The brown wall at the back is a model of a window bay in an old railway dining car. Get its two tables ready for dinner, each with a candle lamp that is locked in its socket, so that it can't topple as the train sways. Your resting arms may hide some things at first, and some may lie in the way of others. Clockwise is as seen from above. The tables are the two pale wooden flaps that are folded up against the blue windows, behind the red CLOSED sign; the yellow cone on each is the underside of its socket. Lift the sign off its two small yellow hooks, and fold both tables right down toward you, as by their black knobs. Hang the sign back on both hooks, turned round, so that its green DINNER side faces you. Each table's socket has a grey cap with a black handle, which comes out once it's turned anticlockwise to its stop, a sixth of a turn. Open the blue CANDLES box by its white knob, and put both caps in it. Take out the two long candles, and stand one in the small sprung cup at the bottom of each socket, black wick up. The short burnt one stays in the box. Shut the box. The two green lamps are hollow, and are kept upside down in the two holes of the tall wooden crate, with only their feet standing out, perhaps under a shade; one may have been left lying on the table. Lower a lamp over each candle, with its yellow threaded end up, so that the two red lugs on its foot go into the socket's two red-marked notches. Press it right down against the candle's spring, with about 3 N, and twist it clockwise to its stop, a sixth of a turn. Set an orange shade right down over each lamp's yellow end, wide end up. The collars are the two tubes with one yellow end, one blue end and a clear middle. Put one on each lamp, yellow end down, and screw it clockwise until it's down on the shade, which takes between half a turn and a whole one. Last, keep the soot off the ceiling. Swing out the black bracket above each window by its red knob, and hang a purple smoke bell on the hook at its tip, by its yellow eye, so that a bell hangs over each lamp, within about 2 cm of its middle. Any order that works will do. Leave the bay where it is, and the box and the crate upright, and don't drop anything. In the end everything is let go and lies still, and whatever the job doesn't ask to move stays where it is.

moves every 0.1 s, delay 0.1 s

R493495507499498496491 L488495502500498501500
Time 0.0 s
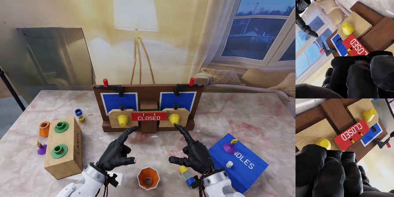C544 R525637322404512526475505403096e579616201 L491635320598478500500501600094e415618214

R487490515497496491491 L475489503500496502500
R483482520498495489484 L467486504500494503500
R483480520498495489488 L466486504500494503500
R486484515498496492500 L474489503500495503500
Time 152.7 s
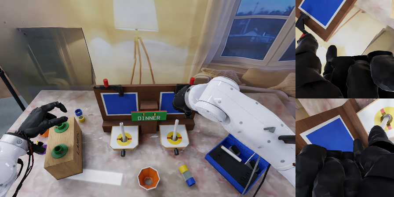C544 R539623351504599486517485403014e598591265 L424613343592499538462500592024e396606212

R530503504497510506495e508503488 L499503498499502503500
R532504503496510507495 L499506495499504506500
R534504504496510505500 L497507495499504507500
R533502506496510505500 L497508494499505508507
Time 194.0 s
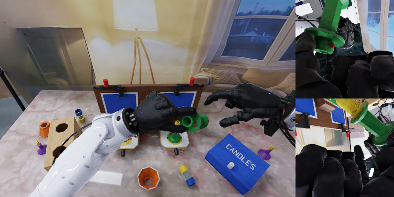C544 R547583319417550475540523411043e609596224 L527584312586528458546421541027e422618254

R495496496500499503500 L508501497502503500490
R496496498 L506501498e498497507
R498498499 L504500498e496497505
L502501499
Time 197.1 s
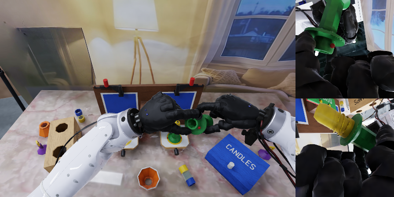C544 R538592317416547474540524412025e603603223 L529584311585528456546420538034e423617256

hold
hold
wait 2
L496495495
L492491490
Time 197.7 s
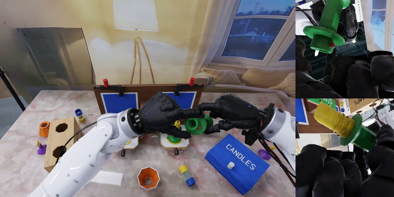C544 R538592317416547474541524412025e603603223 L529583311585529456547420538044e422617256

L486485484
L483482480
L475486490499497503500
L468492502497493506500
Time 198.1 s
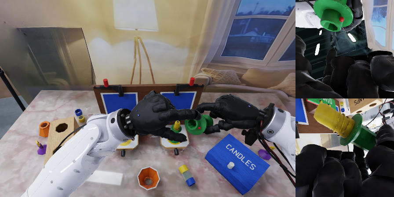C544 R538592317416547474541524412025e603603223 L523577305585529456547421539044e416617252

R494501502503499499490 L466498513497491508500
R489502505507498497490 L467502516497491509500
R488501505507498497490 L472503515497493508500
R487500506508498496490 L473504516497494508505
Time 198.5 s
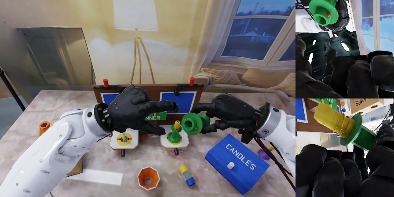C544 R536593319418551475543527414025e602605225 L511576310586536464550428548044e406612249

R485501506510497495490 L472506519496493510505
R484500505511496496490e495504512 L471506521496493510500
R484500506511497496490e496502512 L471505521497494510500
R484503505510497494490 L470506523496495510500
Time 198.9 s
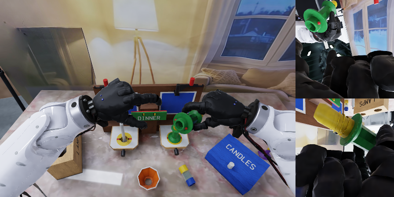C544 R530593321423560480548536420025e599607229 L500579317584545469555438556048e397606249

R483502505511496494490 L470506525496495511500
R482501505512496495490 L470506525497495510500
R483501506511497496490e497501511 L470504525498495509500
R484501505511496496490e502496511 L469505525497494509500
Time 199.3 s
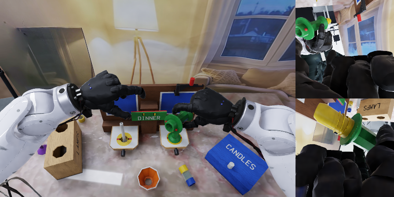C544 R524595324429570487555543428025e596610234 L489581327578555471559449563048e392599251

R491502502506497496490 L480502516498496505500
R490502503506498497490 L481503515498497504506
R488503506510498496490 L475506518497496506506
R484502505511497496490e505493511 L469507523497494508500
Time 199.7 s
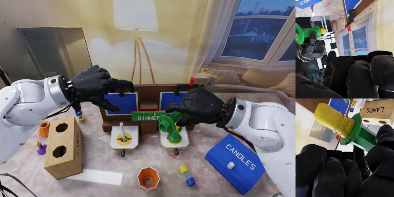C544 R520596326435575494561547436025e596609237 L480583334575560473559456568052e389595253

R490500503506498498490e516484508 L480503515499496505500
R492504502506497495490 L480505513499496504500
R488505505510497495490 L475509516497495506500
R485503505511497496490e502494511 L468511520496493508500
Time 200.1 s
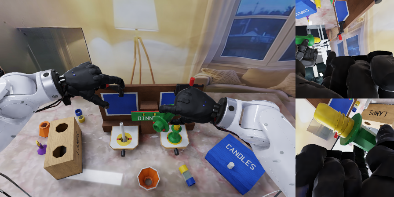C544 R515597328439580501566551444025e598606241 L471585340572566476558463572053e386591254

R490501502506498498490e510488508 L481506512498496504500
R492504503507498496490 L482510510499496504500
R489505505510497495490 L476517512498494507500
R485504505511496495490e500495513 L470521514496493508500
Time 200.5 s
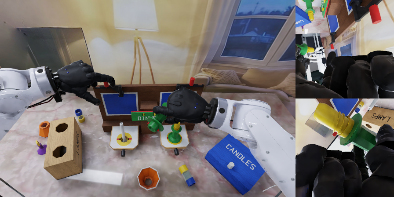C544 R511599330444582509570553453025e599604244 L462589346568571480555469577053e385589254

R485503505511496495490e502492513 L472523512496493508506
R487505505511497495490 L473525510497493509506
R487504505511497495490 L474527508497494509500
R491502503506498497490 L484518504498496505500
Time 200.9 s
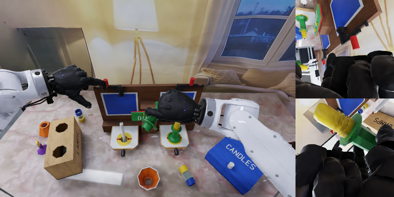C544 R506601332450584520577554465025e598603248 L452598351561578483551478583058e383587253

R490501503506497498490 L484519503498496505500
R489503505510497496490 L479524503498495508500
R486504505511497495490 L474529504498493509500e494494492
R491502503506498498490 L484519502499496505500
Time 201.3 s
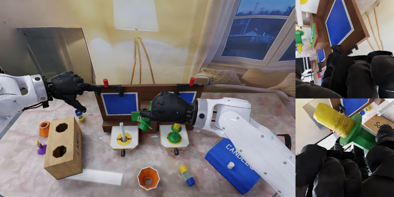C544 R502602334454584528581553475025e597603251 L444606353554583486547484587059e382586251

R491502503506497498490 L482518501499496505500
R489503505510497496490 L475521502499495507500
R486503505511496495490 L469525502498493508500
R491502502506498497490 L481515501499496505500
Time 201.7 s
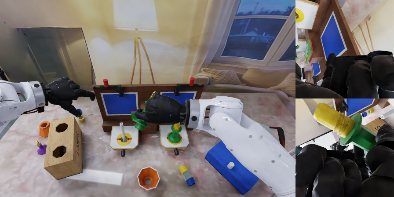C544 R498604336457583536585551484025e596602254 L436614354547587488542489590059e381584249

R491502503507498498490 L480513501499496505500
R489503505510497497490 L472515503500494506500
R486504505511496496490 L465518503500493507500
R492502503507498497490 L478512501499496504500
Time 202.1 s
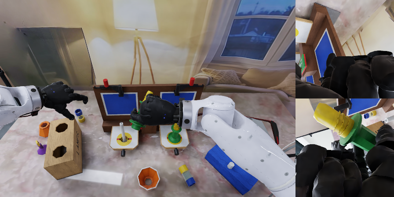C544 R494605337460580545588547494025e594602257 L426620356541591492537492593059e379583247

R492502503506497497490 L477509502499496504500
R490503505510497496490 L470511504500494506500
R487504506511496496490 L463513504500493507500
R491502502506497498490 L477509501499496504500
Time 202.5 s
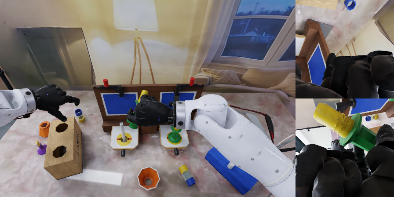C544 R491606339463576553591542503025e593601260 L416624357535594494531494595059e378582245

R492502503507498497490 L476508502499496503500
R490503505510497496490 L470510504500495504500
R487504505511496496490 L463512504499493506500
R491502504507498498490 L476508502499495504500
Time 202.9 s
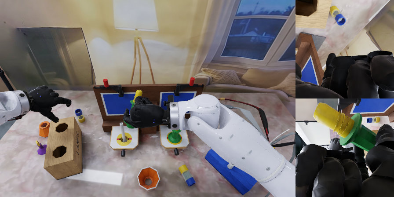C544 R488608341464571560592536512025e591600263 L405627359530595496525496597059e378581245

R491502503507497497490 L477509503499495503500
R490504505510496496490 L471512505499494504500
R487504505511496496490 L465515506499493504500
R492503503506498498490 L479509504500496502500
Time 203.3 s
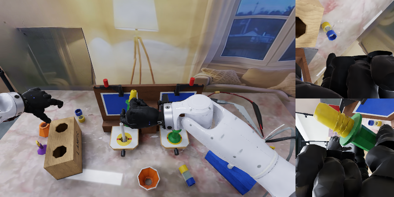C544 R484610343465565567593529520025e589599266 L394631361524597497517499598059e378582246

R491502503506498497490 L480511504499495503500
R490503505510497496490 L474516506499493504500
R487504505511495496490 L469521507499491505500
R492503503506497497490 L481513504499495503500
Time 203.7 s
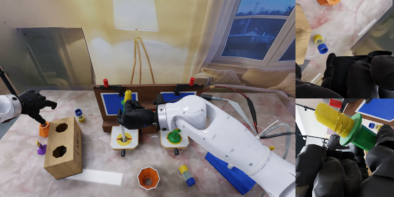C544 R481611344465559573594522527025e587598269 L384637363519598498509500600059e380584248

R492502504507498497490 L485515505499495503500
R489503505510497496490 L480521508499493506500
R488504504510496496490 L479526507499493506500
R492502503507497498490 L487517504499495503500
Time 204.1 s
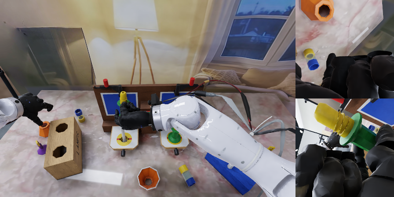C544 R477613346465552578594513533025e585597271 L376644366512599499501501600059e383587251

R494501503506498498490 L490514504500496504500
R494501503506498498490 L491514505500496505500
R493500502505498498490 L493516504499497504500
R495501502504498499490 L494512503500497503500
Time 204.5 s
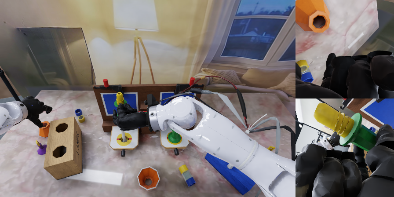C544 R475614347464546581593506537025e583597273 L372650368506600500495501600059e385589254

R495500502504499499490 L494509503500498503500
R496501502503499499490 L495508502500499502500
R496499501502499499490 L496507502500498502500
R497500501502499499490 L496507502500498502500
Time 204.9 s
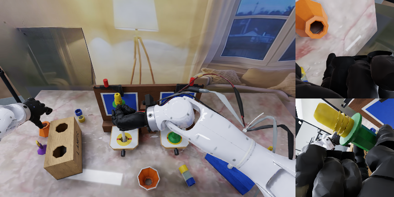C544 R474615348464543583592503539025e582596274 L370653369503600500492500600059e387591256

R496499501503499499490e501493505 L497508502499499502500
R496500501503499499490e501493505 L496507501499499502500
L498503501
hold
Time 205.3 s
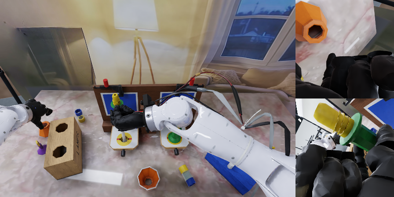C544 R472615348463541583591501541025e582595275 L369656370500600500491500600059e388592257

hold
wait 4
R501504499499501502490
R501508498498502504490
R501515497498501503490
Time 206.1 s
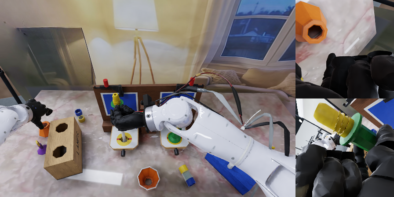C544 R472615348463540584592502540025e582595275 L369656370500600500490500600059e388592257

R501517499
R501518500
R499518499
R498523498
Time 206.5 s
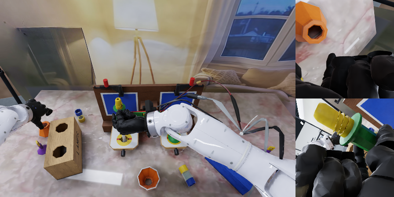C544 R473621348463540584592504539025e582597273 L369656370500600500490500600059e388592257

R498529498e497502500
R499535498e496502501
R500536499
R499537499
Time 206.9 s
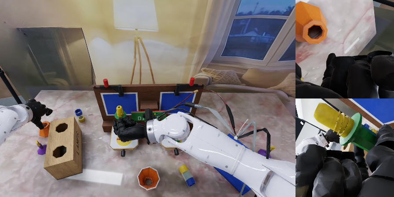C544 R473632348463540584592504539025e580599273 L369656370500600500490500600059e388592257

R499536498
R499526498
R499519499
R499518499e495498505
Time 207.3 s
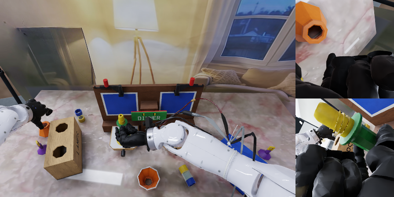C544 R473644348463540584592504539025e577601273 L369656370500600500490500600059e388592257

R499514498e498495506
R499512498
R499510499
R499510499
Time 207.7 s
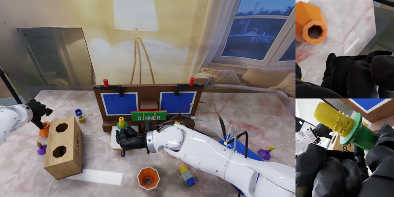C544 R473649348463540584592504539025e576601274 L369656370500600500490500600059e388592257

R499509499
R499509499
R499508499e498497504
R499508499e498496505
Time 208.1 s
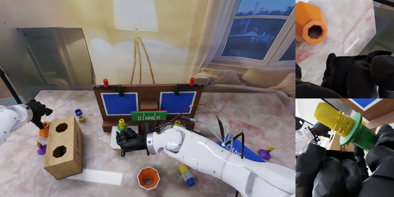C544 R473652348463540584592504539025e574601274 L369656370500600500490500600059e388592257

R500509499
R500508500
R500505500
R500503499
